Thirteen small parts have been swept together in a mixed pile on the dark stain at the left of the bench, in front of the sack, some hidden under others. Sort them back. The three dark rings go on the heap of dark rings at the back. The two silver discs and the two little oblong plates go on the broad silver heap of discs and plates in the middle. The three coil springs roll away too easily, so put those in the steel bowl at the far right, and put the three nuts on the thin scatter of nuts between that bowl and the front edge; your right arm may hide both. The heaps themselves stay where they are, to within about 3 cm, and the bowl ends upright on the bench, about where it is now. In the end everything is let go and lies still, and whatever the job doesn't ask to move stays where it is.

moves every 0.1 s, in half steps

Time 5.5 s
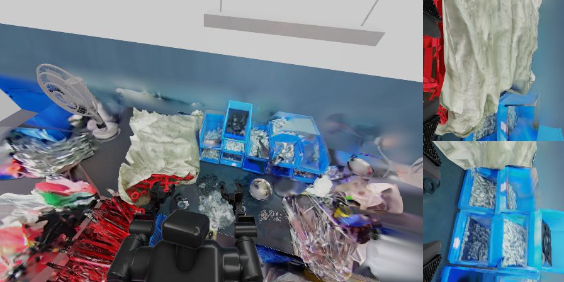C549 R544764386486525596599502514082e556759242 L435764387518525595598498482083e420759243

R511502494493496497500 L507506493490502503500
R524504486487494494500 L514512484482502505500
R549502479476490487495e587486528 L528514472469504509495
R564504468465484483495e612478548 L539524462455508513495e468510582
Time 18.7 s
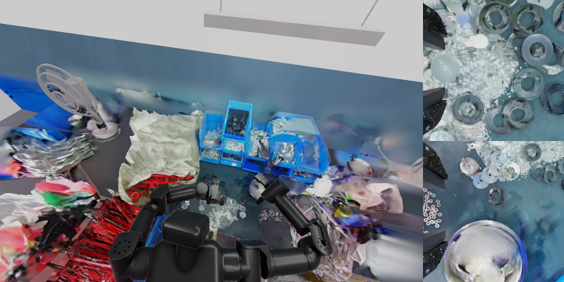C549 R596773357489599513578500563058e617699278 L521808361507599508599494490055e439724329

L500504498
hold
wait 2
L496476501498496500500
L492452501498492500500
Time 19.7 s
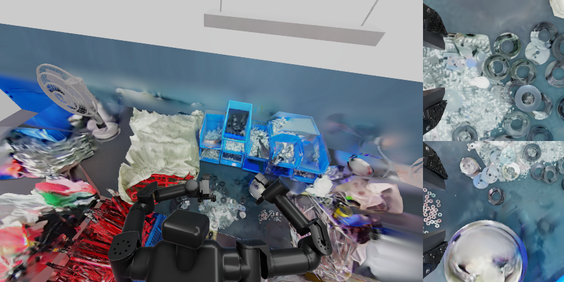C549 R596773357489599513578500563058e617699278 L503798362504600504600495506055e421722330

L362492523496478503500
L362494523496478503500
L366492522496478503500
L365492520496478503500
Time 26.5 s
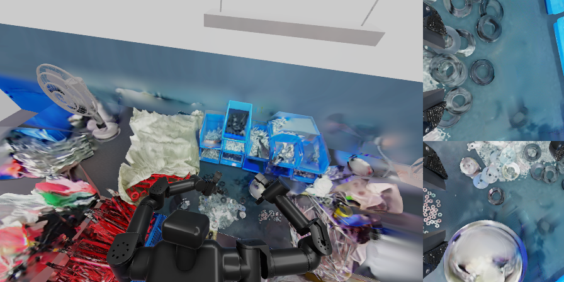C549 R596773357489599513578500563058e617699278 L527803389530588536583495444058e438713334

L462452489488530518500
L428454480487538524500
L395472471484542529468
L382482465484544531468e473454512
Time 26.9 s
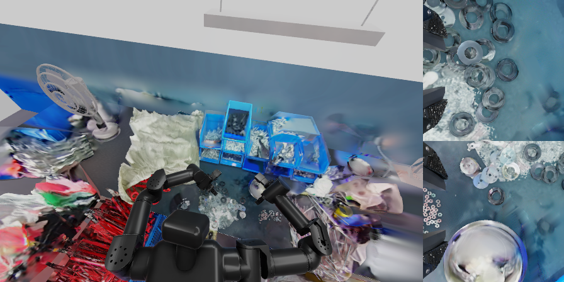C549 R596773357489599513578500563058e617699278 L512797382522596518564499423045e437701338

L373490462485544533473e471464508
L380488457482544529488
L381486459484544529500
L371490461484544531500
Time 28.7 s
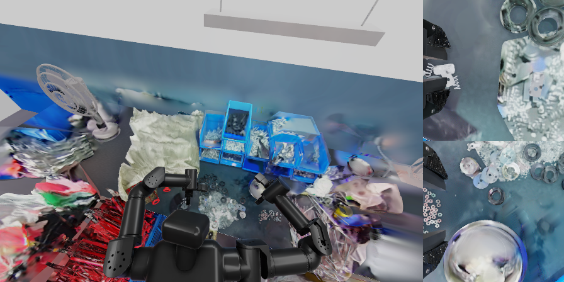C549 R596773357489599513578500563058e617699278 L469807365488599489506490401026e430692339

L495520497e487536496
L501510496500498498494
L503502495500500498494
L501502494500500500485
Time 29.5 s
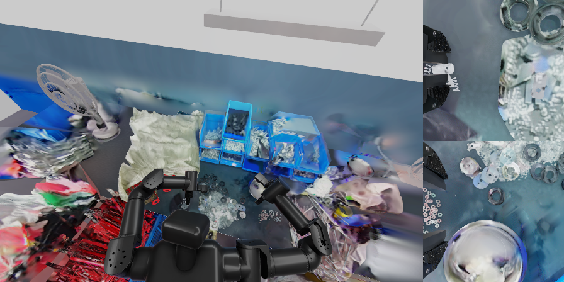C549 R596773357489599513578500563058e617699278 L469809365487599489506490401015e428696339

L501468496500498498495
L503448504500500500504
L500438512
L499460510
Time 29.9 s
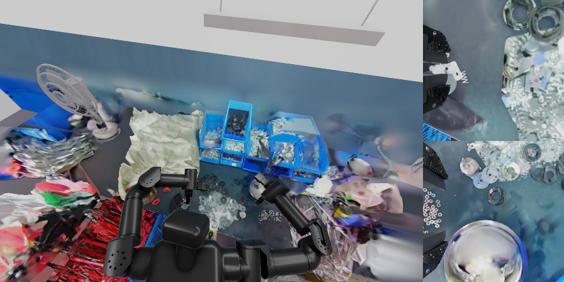C549 R596773357489599513578500563058e617699278 L469801364488599488506489401015e426692339

L499482510
L499494506
L499494506
L499494506
L499494506
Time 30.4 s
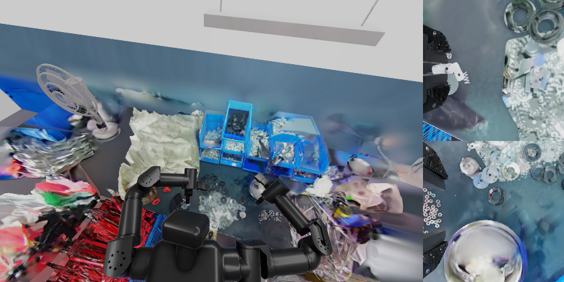C549 R596773357489599513578500563058e617699278 L469800364488599489506489401015e426691339

L501494504
L501496504
L500498502
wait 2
L523500493503490495500
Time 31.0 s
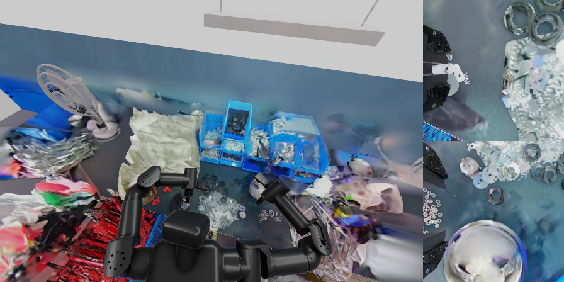C549 R596773357489599513578500563058e617699278 L470799365488599490507491401015e426693339

L546498485507482491500
L590498466510470484500
L619498456513460480500
L647498440510456474500
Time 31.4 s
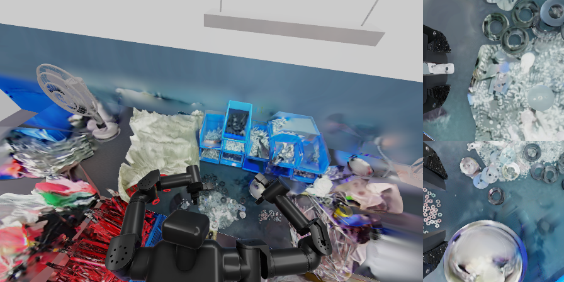C549 R596773357489599513578500563058e617699278 L485798362498600500527500404015e428704337

L658498434512450472500
L666498435514442472500e529564478
L678498431516434469500e524564474
L635518442511444480500e524562474
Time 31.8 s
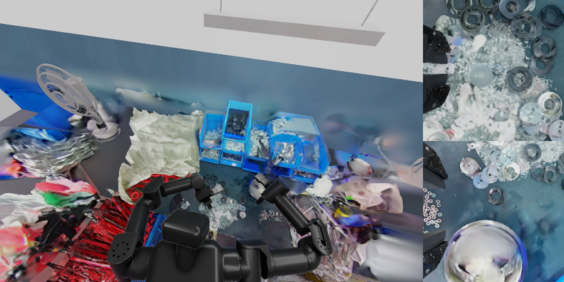C549 R596773357489599513578500563058e617699278 L511798355514598512554503416015e433716334

L583544447504462489500e524560472
L535554464499488496500
L506548489
L501528494498500500514
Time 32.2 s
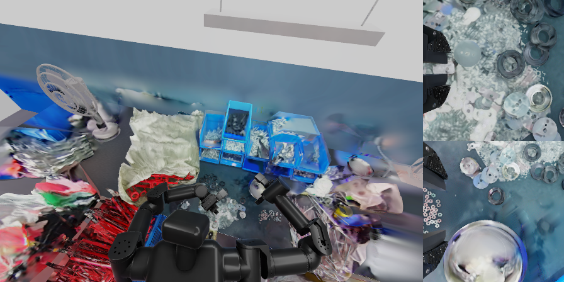C549 R596773357489599513578500563058e617699278 L519806350515598515563502422016e436723330

L501512494498500500512
L503502495500500500510
L501502496
L501502496
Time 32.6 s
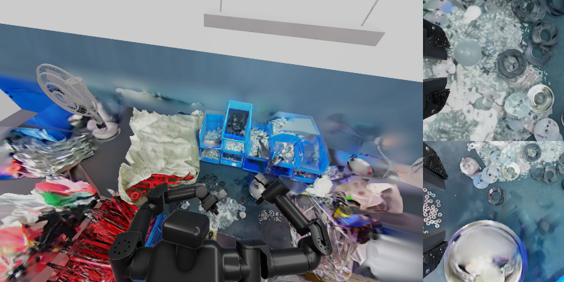C549 R596773357489599513578500563058e617699278 L519807350515598515563502422026e436723330

L501502496
L501502496
L501502496
hold
hold
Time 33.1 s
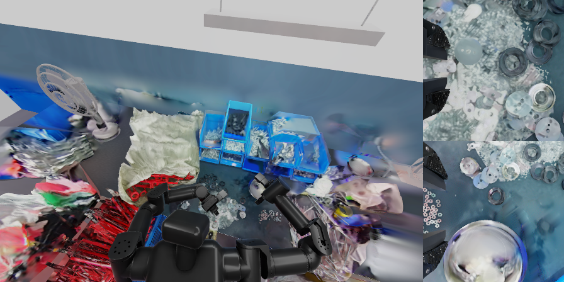C549 R596773357489599513578500563058e617699278 L519807349515598515563502422026e436723330

hold
R480502501500494500500 L496476501498494500500
R462506502500488500500 L492450501498490500500
R421514500500478500500 L453436511500482498500
R393520500500472498500 L414436517500478498500
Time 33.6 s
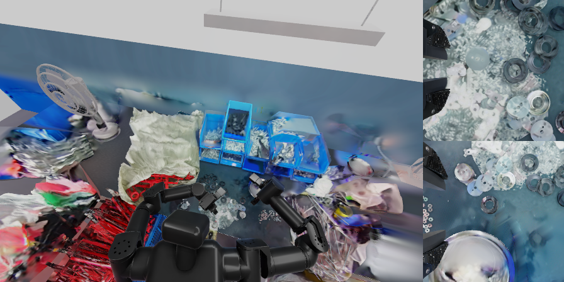C549 R586775358489599512571499571058e615703282 L513798349514598515569501428026e428722330

R365524500498464498500 L380456520500476500500
R359524501498462498500 L371468515500476500500
R357524501500460498500 L365474514498476500500e371474475
R359524501500460498500 L365474516498476498500e376462468
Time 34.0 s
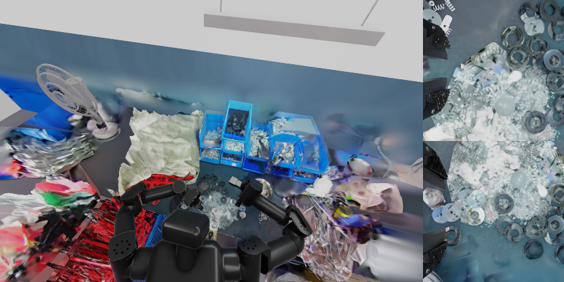C549 R557780358487599508549499587058e607710296 L487792352511598515581500441026e404720326

R359524503499460496500 L361472519500476500500
R361524502499462496500 L361474517500476502500
R366522508499464496500 L363472518502476500500
R367524506499464496500 L363472518502476500500
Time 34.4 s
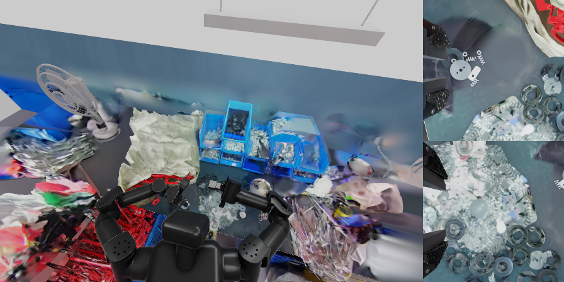C549 R528785359487599504524499597058e593711315 L459787355508598517589500455026e382712315

R365526504499462496500 L361472517500476500500
R365528502499462496500 L365472514498476500500
R367526506499462496500 L361472517500476500500
R369526505499462496500 L363472518500476500500
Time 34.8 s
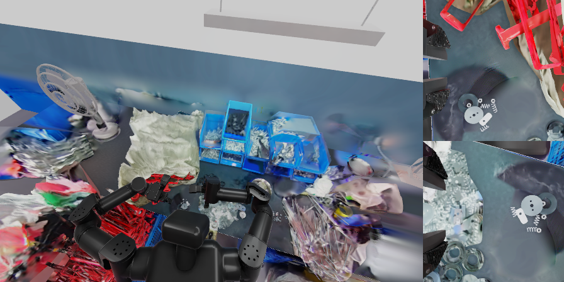C549 R499790359487599500496499600058e572711328 L431782357506599516595499470026e368704301

R376530506499466496500 L377474518500478502500
R382534505499468496500 L399478515502482502500
R424540505499478496500e420492518 L433484510502488500500
R462544506499488496500e452502505 L455488509500492500500
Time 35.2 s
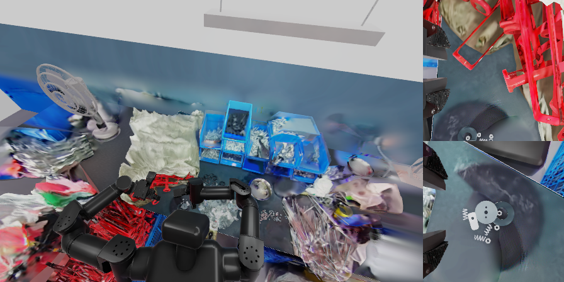C549 R478797360489599497476500597058e553709334 L414779358504599516598500481026e362699293

R493530509 L483492507
R498512500 L493494505
L499496504
L499496504
L499496504
L498496502
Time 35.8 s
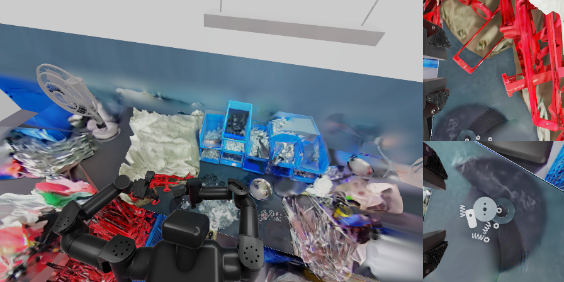C549 R477799360490599497475500597058e551710334 L412778359504599516598499482026e362698293

L498496502
hold
hold
hold
hold
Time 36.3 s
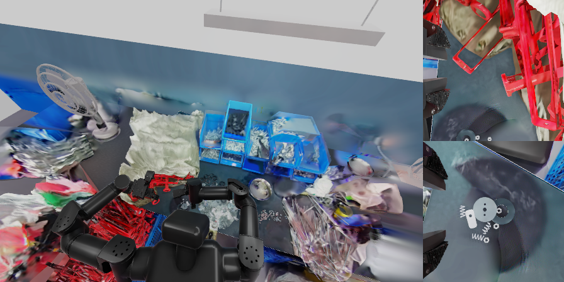C549 R477799360490599497475500597058e550710334 L412778359504599517598499482026e362698293

R490516499500496500473
R477532497500492502473
R481540495500492500479
R488540498500496500492
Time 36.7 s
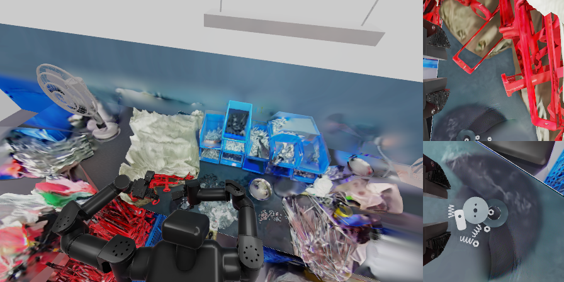C549 R473805360490599497470500595033e548713333 L412778359504599517598499482026e362698293

R494530501
R500520502
R501508504502500500494
R498500502502500500494
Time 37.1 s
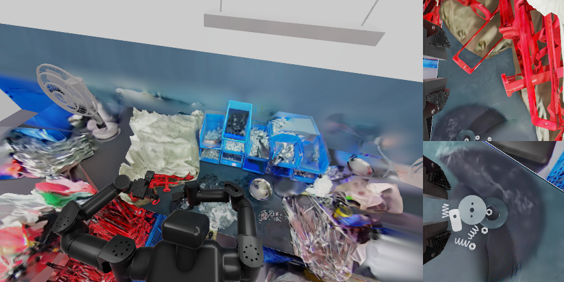C549 R473809360490599497470500595030e547715333 L412778359504599517598499482026e362698293

R498498502500500500484
R500498502500500500487
R500498502500500500490
R500498502500500500494e501510496
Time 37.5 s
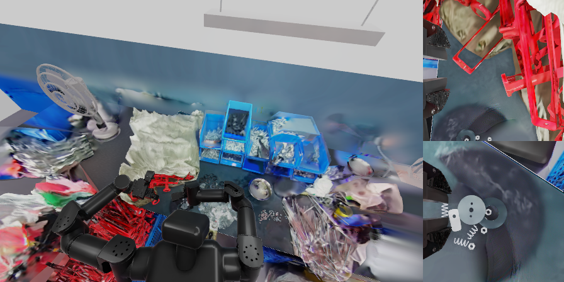C549 R473808360490599497470500595021e547714333 L412778359504599517598499482026e362698293

R500480502500500500494e506502499
R499466496500502500494
R498450500502500500504
R498442502
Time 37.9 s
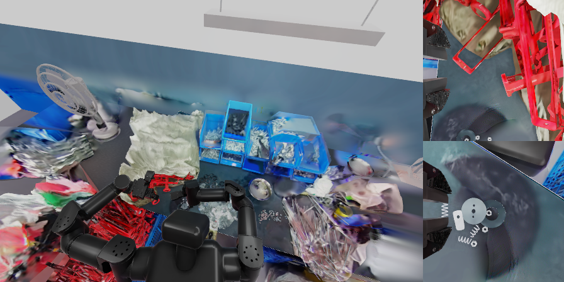C549 R473802359490599497470500595021e547713333 L412778359504599517598499482026e362698293

R501462506
R499486506
hold
hold
R519496503
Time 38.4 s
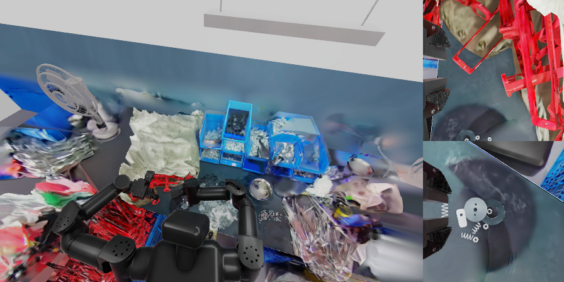C549 R473798360490599497470500595021e550710334 L412778359504599517598499482026e362698293

R535494507498502500500
R571492518500506502500
R594488522501506504500
R620484529501508504500
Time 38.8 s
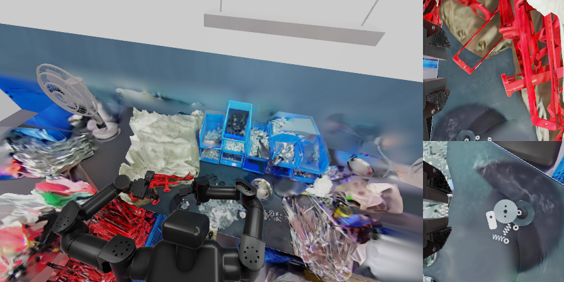C549 R490797363489599497474500597021e564708332 L412778359504599517598499482026e362698293

R628480530501508504500
R634482529500510502500
R632482529500508502500
R634484529500508502500
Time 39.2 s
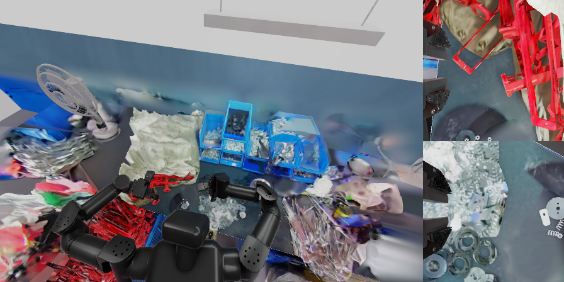C549 R517794369486599497480500598021e585703323 L412778359504599517598499482026e362698293

R636484532500510502500
R638484530500510502500e575488436
R640484532500510502500e568492437
R638486530499510504500
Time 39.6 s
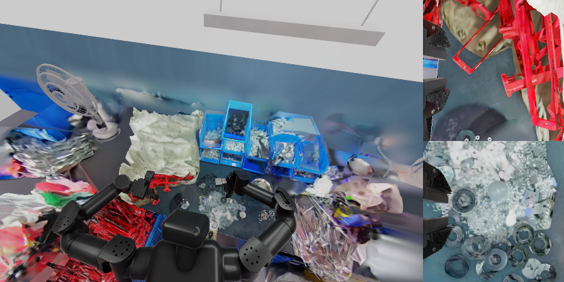C549 R544791374483599498486500599021e600700312 L412778359504599517598499482026e362698293

R638486532500510502500
R642484533500510500500
R642482533500510502500
R645482535502512502500
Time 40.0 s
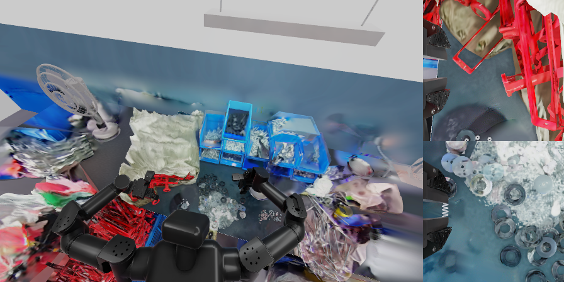C549 R571788380481598498492500600021e606698304 L412778359504599517598499482026e362698293

R646484531500512502500
R640486530500512502500e500512498
R642488531500512500500e490518512
R608514522498510500500
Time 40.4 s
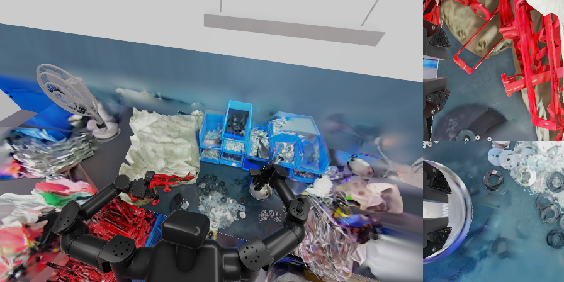C549 R598785387479598500499500600021e606699304 L412778359504599517598499482026e362698293

R579534515500508500500
R543554502
R524562498
R508566497
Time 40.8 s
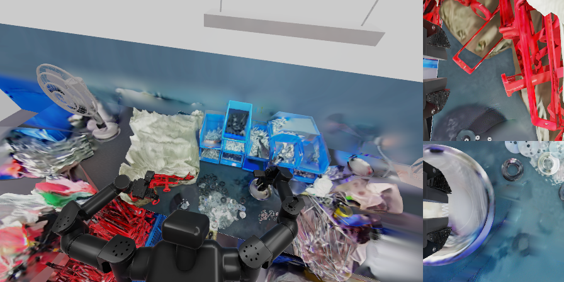C549 R605795389478598501501499600021e601705309 L412778359504599517598499482026e362698293

R505568495
R507556493
R507544493
R507524495498500498514
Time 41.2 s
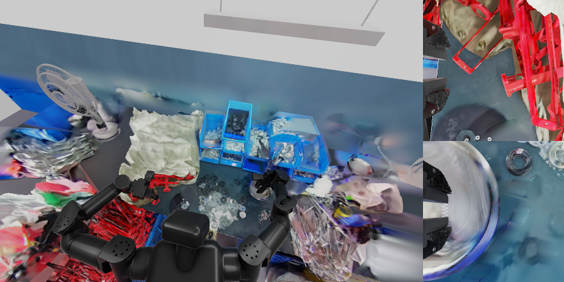C549 R605805389479598501501499600022e595710313 L412778359504599517598499482026e362698293

R503510495498500498512
R505502495498500498510
R503502493
R503502495
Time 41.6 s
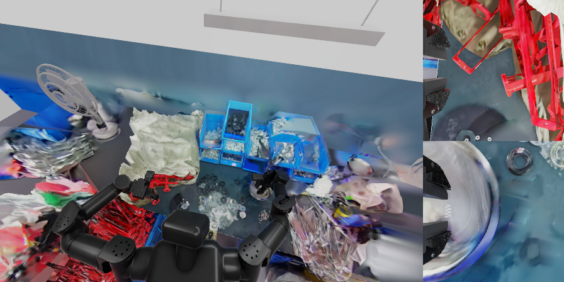C549 R605805388479598501501500600032e595710314 L412778359504599517598499482026e362698293

R503502495
R501502496
hold
hold
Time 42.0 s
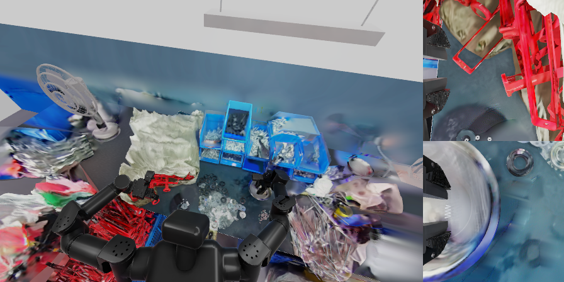C549 R605805388479598500501500600032e595710313 L412778359504599517598499482026e362698293

hold
hold
R502474500
R502448500
R486406504503502504500
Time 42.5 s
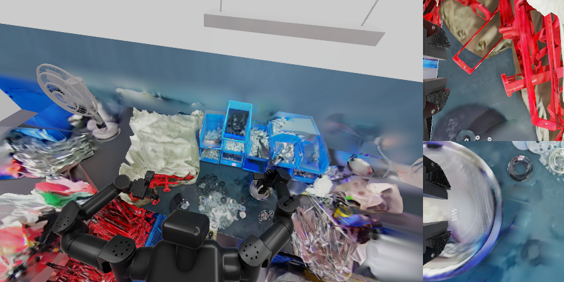C549 R607799387480598499503501600032e599707310 L412778359504599517598499482026e362698293

R466382505
R413414501505500505488
R364460494503498506488
R339494479501496504491
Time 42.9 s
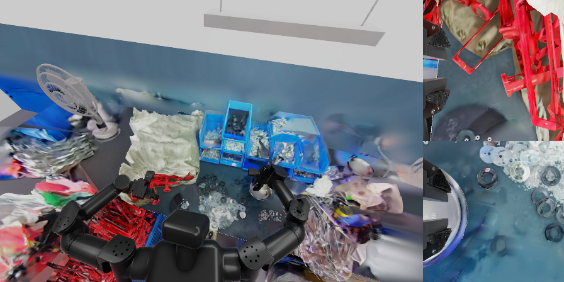C549 R589786386477597501505501600023e607700303 L412778359504599517598499482026e362698293

R343502481
R349508478501498504500e491522507
R347508478e480530517
R345508478501500506500
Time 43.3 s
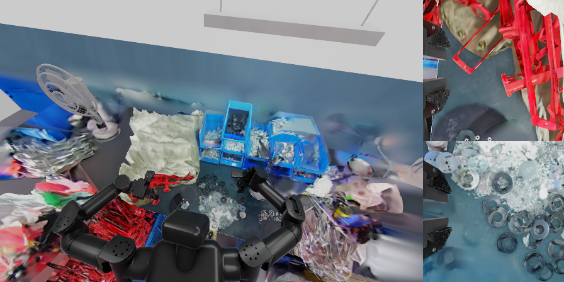C549 R560787382476597501506500600022e604703305 L412778359504599517598499482026e362698293

R347506478
R351508476501500504500
R349508478
R351508478501500504500
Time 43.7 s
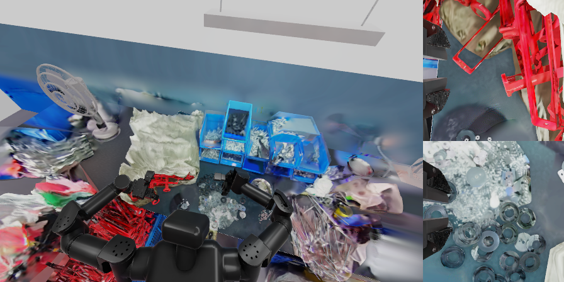C549 R530790377474596502508500600022e595709314 L412778359504599517598499482026e362698293

R351506478
R353508477501500504500e415550543
R353508477e405552540
R353510475499502504500
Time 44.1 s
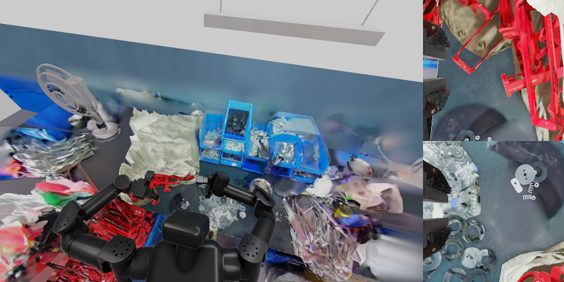C549 R501792373472596502508500600022e577718323 L412778359504599517598499482026e362698293

R356508481
R362510482501502504500
R368514481
R413528487
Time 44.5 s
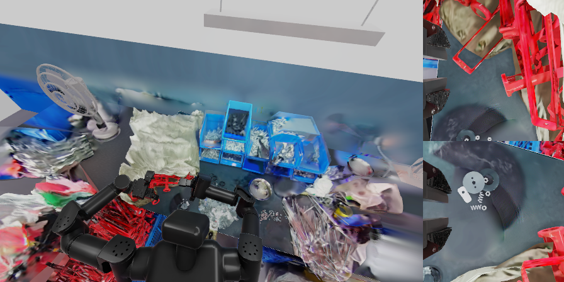C549 R474794369470595503509500600022e556724327 L412778359504599517598499482026e362698293

R450540491498502502500
R488530500
R493510497
R496498503
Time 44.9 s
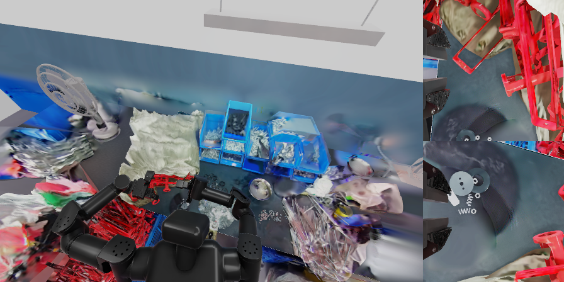C549 R470799368470595502510501599022e552727326 L412778359504599517598499482026e362698293

R496498503
R496496501
R496496501
R496498501
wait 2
